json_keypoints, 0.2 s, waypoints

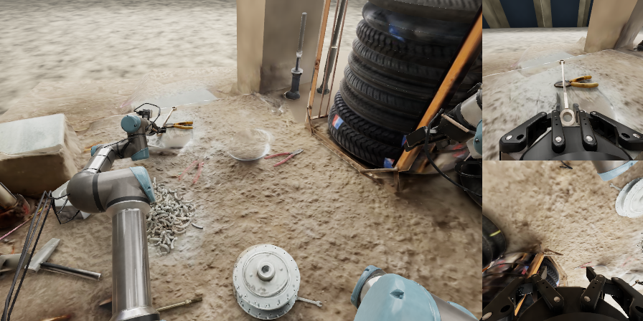R 378 -477 417, 48 0 -88, 0 100 0, 88. L 1058 394 67, 75 -16 -64, -21 -98 0, 32. Camera -142 69 855, 76 -7 -65, -9 -100 0
{"right": {"points": [321.1, -476.8, 522.1, 378.0, -530.4, 416.4, 378.4, -422.8, 416.8]}, "left": {"points": [967.9, 413.4, 143.9, 1052.2, 368.2, 66.9, 1063.2, 419.2, 66.7]}}

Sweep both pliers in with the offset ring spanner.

{"left": {"points": [984.3, 449.6, 143.9, 1075.3, 432.7, 66.9, 1076.7, 452.8, 66.8]}}
